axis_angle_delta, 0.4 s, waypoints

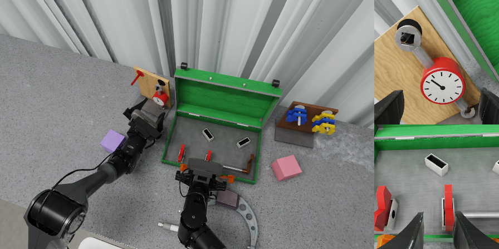R 384 28 87, 81 8 -59, 7 -100 -4, 27. L 527 246 95, 99 -12 -10, -16 -80 -57, 73. Camera 156 12 807, 43 13 -89, 29 -96 0

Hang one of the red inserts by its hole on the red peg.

right position: 0.5 -0.9 -0.1; rotation: -0.82 -0.41 -0.41 2.3; gripper: 2.6
left position: 0.0 0.2 0.1; rotation: -0.14 -0.80 0.58 0.3; gripper: 7.4
